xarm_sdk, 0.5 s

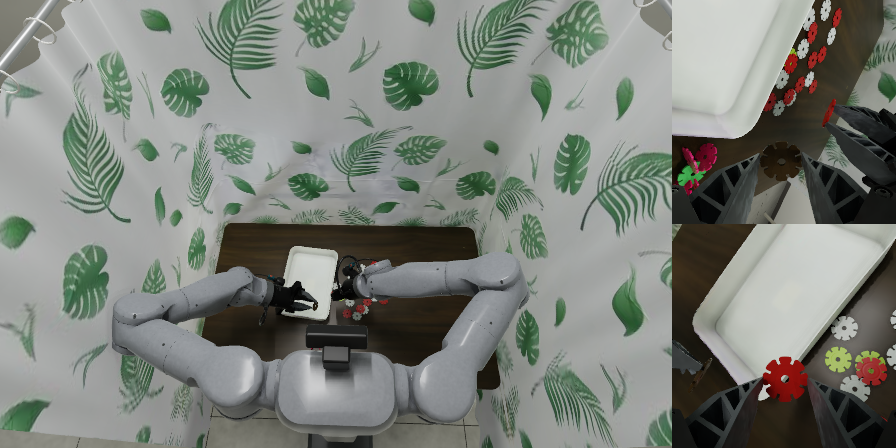R 340 14 118, 15 50 -86, 52 -78 -36, 31. L 298 94 119, 0 -81 -59, 39 -54 75, 31. Camera -122 -12 1320, 52 3 -85, 3 -100 -1
right.set_servo_cartesian([340.2, 13.7, 118.2, -157.3, -22.0, 24.7])
right.set_gripper_position(332)
left.set_servo_cartesian([298.4, 94.0, 118.5, 128.2, 18.1, 14.1])
left.set_gripper_position(331)

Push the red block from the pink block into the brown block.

right.set_servo_cartesian([288.1, 29.3, 134.4, -149.8, -23.4, 16.7])
right.set_gripper_position(265)
left.set_servo_cartesian([298.6, 94.0, 118.8, 128.2, 18.1, 14.1])
left.set_gripper_position(257)
